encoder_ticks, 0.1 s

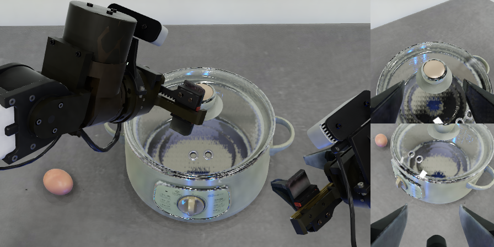R joints 40 57 50 -32 1 -1, 257 -110 206, 58 46 -67, 62 -78 -1, 57. L joints -35 84 67 -14 1 1, 376 37 244, 69 -50 -53, -59 -81 0, 68. Camera -42 32 617, 69 -2 -73, -2 -100 0
2501,2698,2617,1679,2064,2036,57,1649,3000,2812,1893,2058,2058,68

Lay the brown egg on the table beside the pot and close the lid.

2501,2698,2617,1679,2064,2036,58,1649,3000,2808,1884,2061,2059,68
